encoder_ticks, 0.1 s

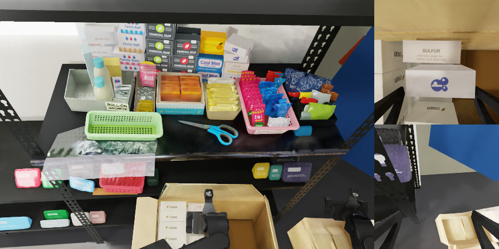R joints -6 8 0 -86 0 -1 35, 611 -266 -249, 83 -9 -55, -2 -99 13, 99. L joints 25 -50 -63 118 46 67 -63, 456 280 -212, 36 12 -92, 12 -99 -8, 92. Torso joints 61. Base. Camera 135 369 726, 62 0 -78, 9 -99 6
1976,2137,2052,1074,2045,2041,2451,99,2327,1481,1334,3389,2572,2816,1326,92,61,0,0,2048

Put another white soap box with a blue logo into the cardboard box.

1976,2137,2052,1074,2045,2041,2451,99,2359,1465,1319,3430,2553,2844,1272,93,61,0,0,2048
